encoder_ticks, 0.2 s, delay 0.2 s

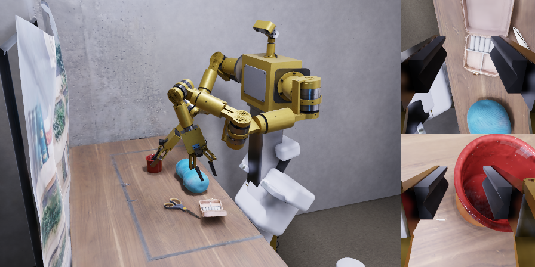R joints -52 105 63 -67 -31 94 52, 549 -144 66, 55 -28 -79, -26 -95 15, 36. L joints 4 70 -26 -54 -84 124 -132, 429 368 205, -34 7 -94, 93 -14 -34, 45. Camera 936 1677 907, -32 -88 -34, -94 34 0
1459,3242,2762,1291,1695,3120,2644,36,2098,2847,1757,1435,1091,3454,542,45

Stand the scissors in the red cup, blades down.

1471,3247,2765,1287,1695,3136,2636,46,2098,2847,1757,1435,1091,3454,542,46
